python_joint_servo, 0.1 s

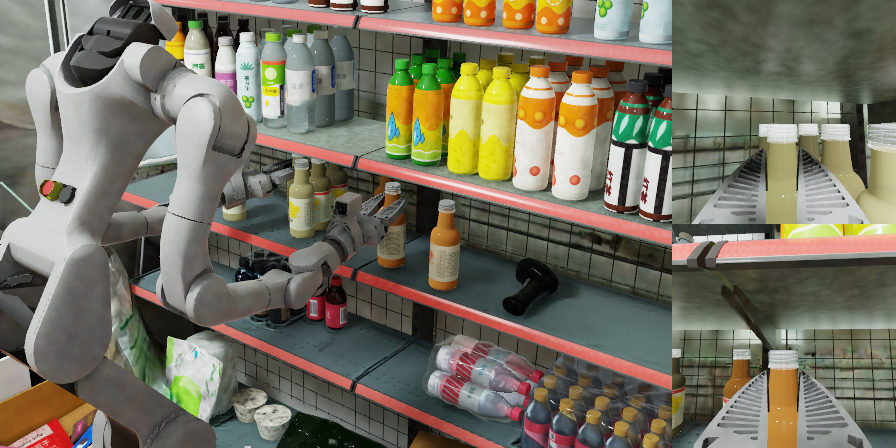R joints -75 3 -3 -102 -4 23 0, 572 -174 160, 98 6 18, 6 -100 1, 40. L joints 58 6 -3 -88 -10 -19 -23, 647 180 156, 94 -31 17, -32 -95 0, 41. Camera -917 -1224 822, 72 59 -37, 64 -77 0
right.servo_j([-1.302, 0.051, -0.057, -1.784, -0.076, 0.395, 0.008])
right.gripper.move(0.040)
left.servo_j([1.020, 0.097, -0.049, -1.535, -0.172, -0.339, -0.399])
left.gripper.move(0.041)

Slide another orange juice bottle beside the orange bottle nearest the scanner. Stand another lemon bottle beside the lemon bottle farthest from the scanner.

right.servo_j([-1.317, 0.051, -0.059, -1.850, -0.074, 0.341, 0.011])
right.gripper.move(0.037)
left.servo_j([1.033, 0.102, -0.054, -1.600, -0.173, -0.288, -0.394])
left.gripper.move(0.036)
